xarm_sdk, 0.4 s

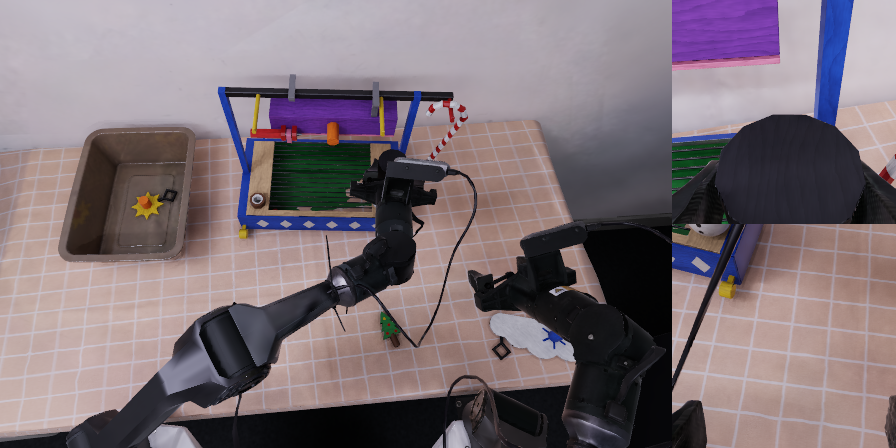R 205 -307 228, 62 11 -78, 20 -98 1, 73. L 423 -176 195, 91 -16 -37, -18 -98 -2, 52. Camera 4 -29 856, 43 -5 -90, -8 -100 2
right.set_servo_cartesian([204.9, -306.8, 228.2, 179.0, -38.7, 11.9])
right.set_gripper_position(619)
left.set_servo_cartesian([422.8, -176.2, 194.5, -176.2, -68.0, -14.1])
left.set_gripper_position(438)

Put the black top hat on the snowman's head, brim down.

right.set_servo_cartesian([204.8, -306.6, 228.4, 179.0, -38.7, 11.9])
right.set_gripper_position(627)
left.set_servo_cartesian([423.4, -175.1, 190.0, -175.3, -67.1, -14.8])
left.set_gripper_position(378)
